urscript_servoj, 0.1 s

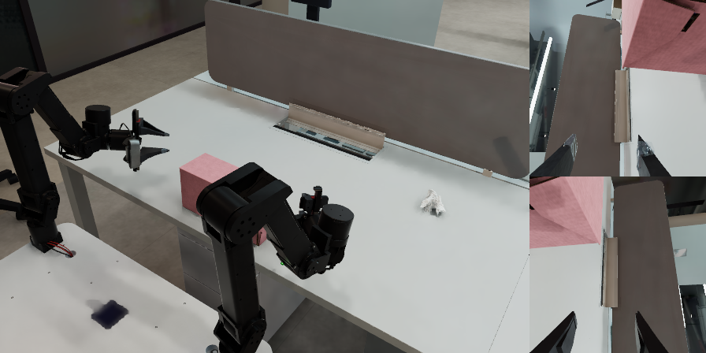R joints -15 85 21 51 -61 -95, 341 -233 150, 68 73 -12, 17 0 99, 43. L joints 12 91 25 52 61 95, 353 224 150, 64 -76 -12, -17 0 -99, 44. Camera -411 -663 833, 67 48 -57, 58 -81 0
servoj([-0.2621, 1.4828, 0.3749, 0.8857, -1.0648, -1.6525]) # right
rq_move(130) # right
servoj([0.2044, 1.5799, 0.4306, 0.9100, 1.0587, 1.6627]) # left
rq_move(127) # left

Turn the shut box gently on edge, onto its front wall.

halt
